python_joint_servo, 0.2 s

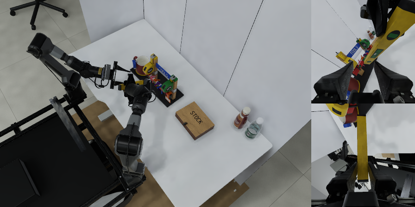R joints 46 82 -63 47 48 45, 181 28 209, 1 77 -64, -42 -58 -70, 28. L joints -47 59 -15 -12 -32 48, 231 99 173, 75 -64 -17, -59 -54 -60, 55. Camera -151 -672 1291, 31 42 -85, 81 -59 0
right.servo_j([0.810, 1.427, -1.107, 0.818, 0.836, 0.790])
right.gripper.move(0.028)
left.servo_j([-0.822, 1.036, -0.257, -0.215, -0.558, 0.836])
left.gripper.move(0.055)

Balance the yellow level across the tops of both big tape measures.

right.servo_j([0.770, 1.461, -1.173, 0.837, 0.885, 0.834])
right.gripper.move(0.000)
left.servo_j([-0.861, 1.059, -0.226, -0.214, -0.651, 0.855])
left.gripper.move(0.056)
